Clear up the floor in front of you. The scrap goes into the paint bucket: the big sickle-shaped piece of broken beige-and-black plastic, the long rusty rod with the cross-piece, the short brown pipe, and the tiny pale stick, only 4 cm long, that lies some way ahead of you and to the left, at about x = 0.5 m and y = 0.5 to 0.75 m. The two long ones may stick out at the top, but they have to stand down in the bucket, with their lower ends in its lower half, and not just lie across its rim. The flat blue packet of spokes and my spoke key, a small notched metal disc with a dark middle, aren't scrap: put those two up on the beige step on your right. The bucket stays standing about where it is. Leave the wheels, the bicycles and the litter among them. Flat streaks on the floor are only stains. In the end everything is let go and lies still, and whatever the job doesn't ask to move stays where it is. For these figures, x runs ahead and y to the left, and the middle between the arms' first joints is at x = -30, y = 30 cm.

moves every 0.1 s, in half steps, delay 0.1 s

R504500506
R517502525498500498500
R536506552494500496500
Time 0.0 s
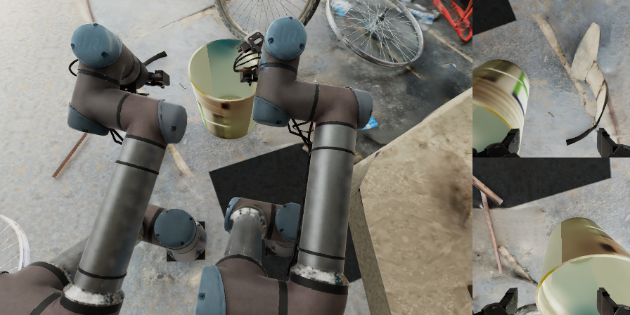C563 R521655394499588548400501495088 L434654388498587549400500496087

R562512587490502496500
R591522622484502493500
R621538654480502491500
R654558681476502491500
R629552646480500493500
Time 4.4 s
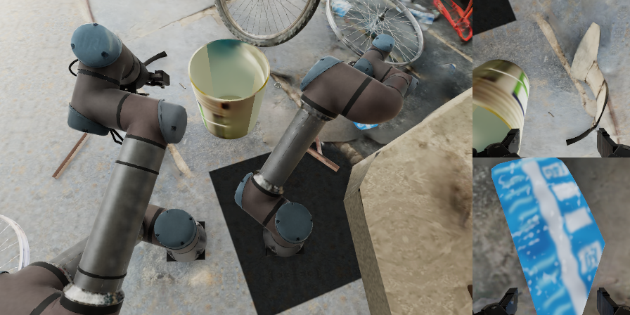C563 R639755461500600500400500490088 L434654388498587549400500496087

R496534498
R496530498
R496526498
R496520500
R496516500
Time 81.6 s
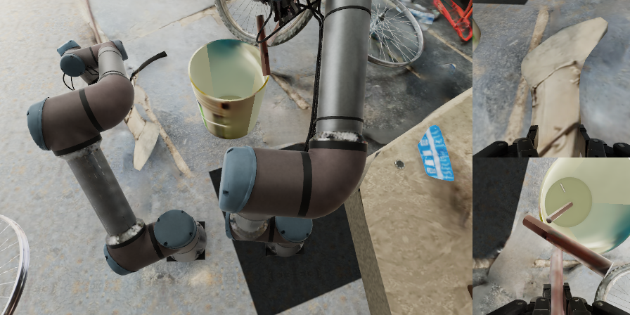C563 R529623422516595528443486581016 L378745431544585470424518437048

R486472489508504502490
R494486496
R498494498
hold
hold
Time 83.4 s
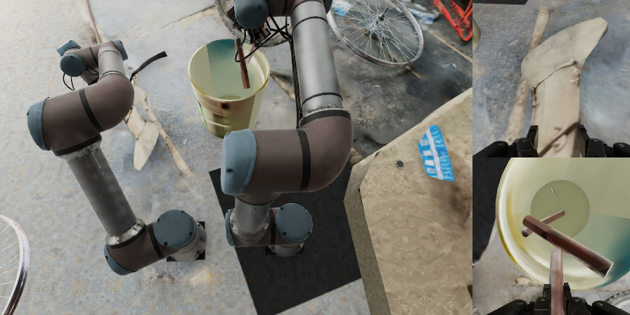C563 R514665442515597519435495576016 L378745431544585470424518437048

R407788518474480493490
R430724507480486495490
R419764486476482493490
R439698483482486495490
R437708469482486495490
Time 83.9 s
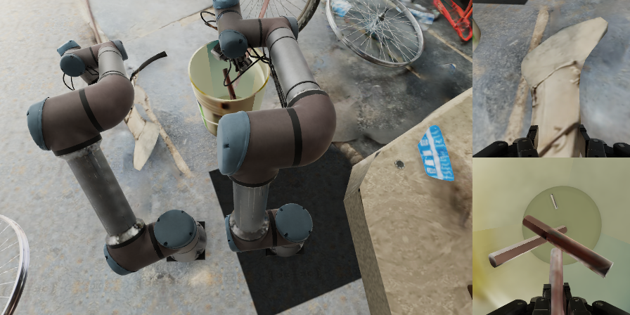C563 R502702444517598509429506570016 L378745431544585470424518437048

R450674466484488495490
R463630470488492495490
R477586479492494498490
R487548487496496498490
R494526492
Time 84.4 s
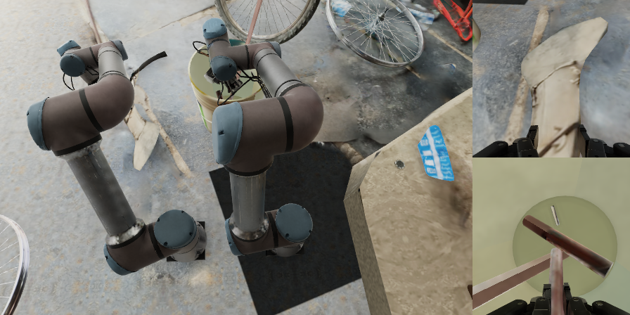C563 R496722440518598504426511566016 L378745431544585470424518437048

R496514496
R498510496
R500506498
hold
hold
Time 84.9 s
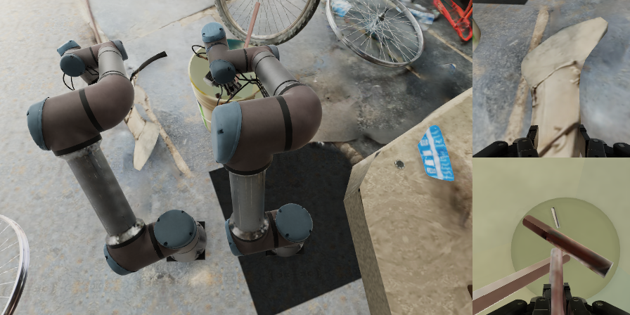C563 R495724440519598504425511566016 L378745431544585470424518437048

hold
hold
hold
R500498500500502500540
R500498500500502500540
R500496500500502500540
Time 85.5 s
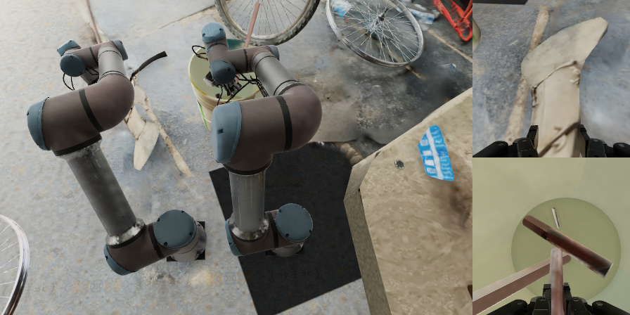C563 R496724440519598504426512566016 L378745431544585470424518437048

R500494502500500500540
R498488500500500500540
R496480500500500500540
R496482500500500500534
R496484500500500500532
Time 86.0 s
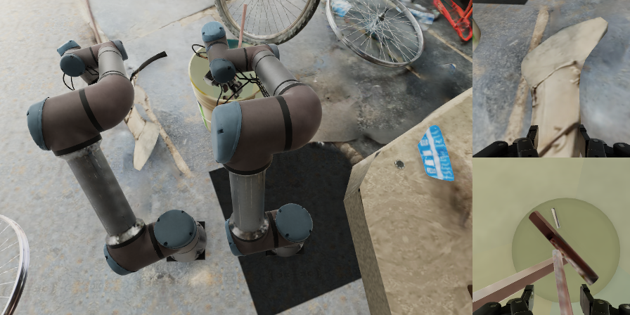C563 R495722440519598503426512566066 L378745431544585470424518437048

R496490498500500500527
R498496498500500500515
hold
hold
hold
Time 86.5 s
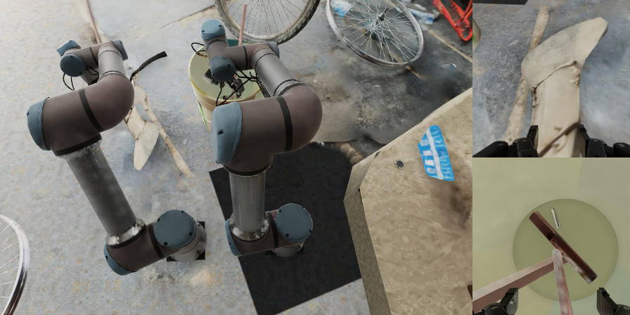C563 R495721440519598504426512566087 L378745431544585470424518437048

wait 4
R510476498
R538416496500508502500
R575338481500516502500
R608270465502524502500
R592302466502520502500
R594296448502522502500
R578332450502518502500
